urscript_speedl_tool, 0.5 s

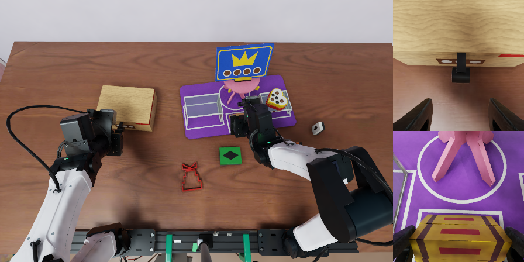R 168 744 334, -12 67 73, 99 1 15, 71. L -249 680 241, 4 80 60, 100 0 -8, 45. Camera 793, 1 94 35, 100 -1 0

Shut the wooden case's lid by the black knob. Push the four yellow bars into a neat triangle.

speedl(in_tool([0.002, 0.001, 0.000, 0.00, 0.00, 0.00]), a=5) # right
rq_move(0) # right
speedl(in_tool([-0.022, 0.070, 0.005, 0.00, -0.30, -0.06]), a=5) # left
rq_move(122) # left
